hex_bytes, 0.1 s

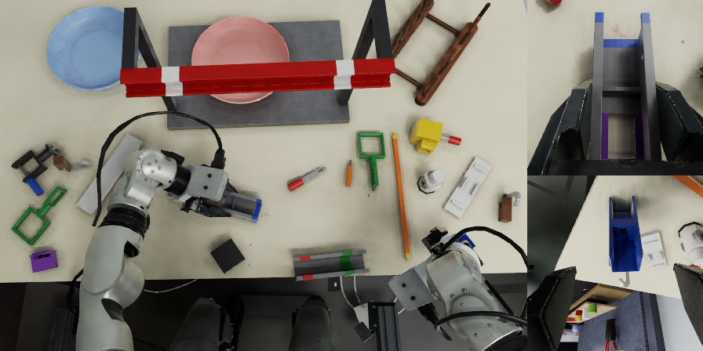R 292 706 81, 38 90 24, -52 -1 85, 70. L -62 805 185, 74 64 -21, -27 0 -96, 38. Camera 830, 0 96 28, 100 0 0

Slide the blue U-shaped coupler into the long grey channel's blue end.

7E47FA7E87F37F7811384800800800800800800FFF
